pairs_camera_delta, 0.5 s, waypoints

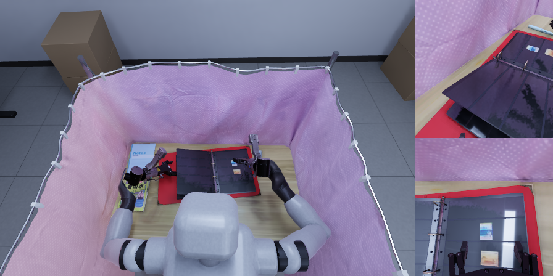R 187 119 1303, -23 -5 97, 97 5 23, 71. L -186 164 1344, 64 -8 76, 63 62 -46, 71. Camera 1240, -3 -57 -82

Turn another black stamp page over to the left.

R: position x=+32 y=+40 z=+61 rotation rx=+1.2 ry=+7.8 rz=-4.9 | L: position x=-52 y=+19 z=+22 rotation rx=-0.5 ry=-0.8 rz=+0.3
